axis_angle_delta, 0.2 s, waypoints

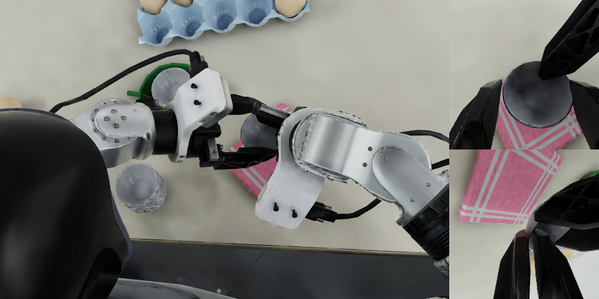R 264 -71 79, 40 42 -81, 15 84 51, 4. L 266 -45 84, 28 -81 -51, -94 -33 1, 56. Camera -17 -195 727, 36 27 -89, 12 -96 -24

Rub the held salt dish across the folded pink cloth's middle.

right position: 0.0 0.0 -0.2; rotation: -0.33 0.38 0.86 0.4; gripper: 0.0
left rotation: 0.62 -0.12 0.77 0.1; gripper: 4.5
